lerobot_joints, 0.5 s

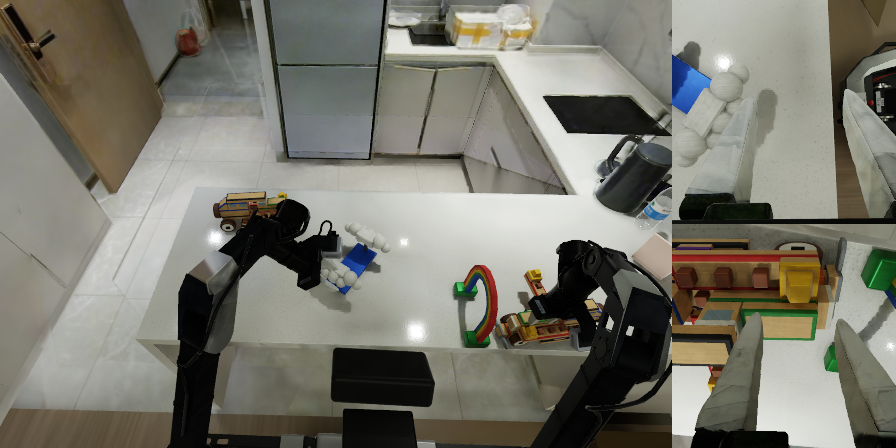R joints -19 114 -90 62 0 151, 309 -445 147, 1 -1 -100, -18 98 -1, 42. L joints -25 121 -114 60 -36 59, 353 72 250, 1 -68 -73, -100 -1 0, 50. Camera -76 50 957, 64 2 -77, 4 -100 1
{"right_j1.pos": -18.9, "right_j2.pos": 113.8, "right_j3.pos": -89.5, "right_j4.pos": 62.4, "right_j5.pos": -0.3, "right_j6.pos": 150.6, "right_grip.pos": 43, "left_j1.pos": -25.0, "left_j2.pos": 120.7, "left_j3.pos": -114.1, "left_j4.pos": 59.8, "left_j5.pos": -36.1, "left_j6.pos": 58.7, "left_grip.pos": 50}

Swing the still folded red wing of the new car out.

{"right_j1.pos": -19.1, "right_j2.pos": 113.8, "right_j3.pos": -79.6, "right_j4.pos": 52.6, "right_j5.pos": -0.4, "right_j6.pos": 150.5, "right_grip.pos": 44, "left_j1.pos": -25.0, "left_j2.pos": 120.7, "left_j3.pos": -114.1, "left_j4.pos": 59.8, "left_j5.pos": -36.1, "left_j6.pos": 58.7, "left_grip.pos": 50}
